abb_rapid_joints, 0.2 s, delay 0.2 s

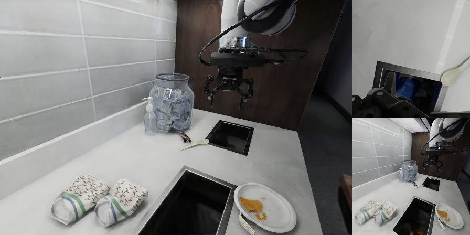R joints -9 4 3 -124 1 126 66, 533 -54 204, -6 2 -100, 96 29 -5, 88. Camera 395 498 399, 47 -79 -40, -85 -53 5
MoveAbsJ [-9.4,4.4,3.3,-123.9,1.2,126.3,66.1], vmax, fine, tool0;
g_MoveTo 88.4;

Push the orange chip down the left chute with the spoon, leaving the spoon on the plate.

MoveAbsJ [-8.4,16.7,2.6,-114.9,0.7,131.7,89.2], vmax, fine, tool0;
